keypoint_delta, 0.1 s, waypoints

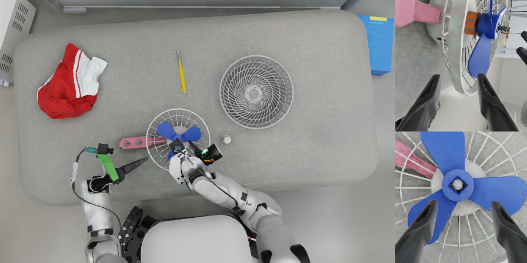R -32 1044 10, -30 78 55, 83 -8 55, 40. L -152 1091 -26, 81 37 45, 37 -93 10, 28. Camera 1167, 1 100 5, 100 -1 0

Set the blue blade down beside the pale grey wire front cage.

R495499499494499497501499503 L500500500502496501498504500
